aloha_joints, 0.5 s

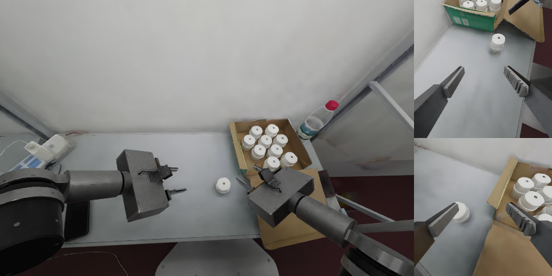R joints -94 97 -155 89 -38 -52 -137, 418 -74 123, 65 41 -64, 52 -85 -1, 67. L joints -100 -81 142 -102 -23 60 15, 404 139 139, 26 -61 -74, -92 -39 0, 59. Camera 260 78 584, 54 -5 -84, -4 -100 4
[-1.741, -1.413, 2.483, -1.788, -0.402, 1.051, 0.254, 0.76, -1.635, 1.692, -2.697, 1.552, -0.656, -0.915, -2.396, 0.85]

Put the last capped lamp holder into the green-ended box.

[-1.704, -1.280, 2.410, -1.922, -0.473, 1.070, 0.265, 0.76, -1.633, 1.744, -2.686, 1.386, -0.586, -0.728, -2.528, 0.85]
